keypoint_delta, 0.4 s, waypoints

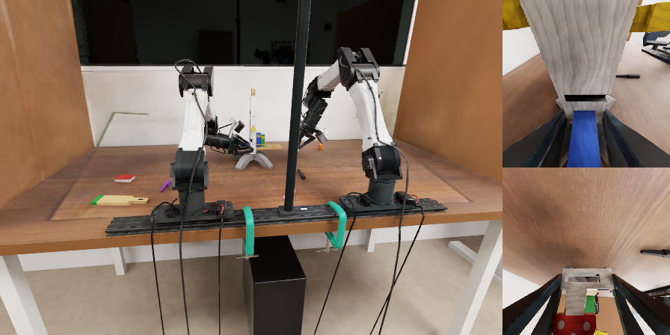R 192 299 1064, -45 89 -2, 13 5 -99, 66. L -5 311 1039, 96 27 12, 12 0 -99, 44. Camera 378, 0 36 93, 100 0 0

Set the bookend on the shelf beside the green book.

R481505495490496480486490502 L500500500499500512501500488
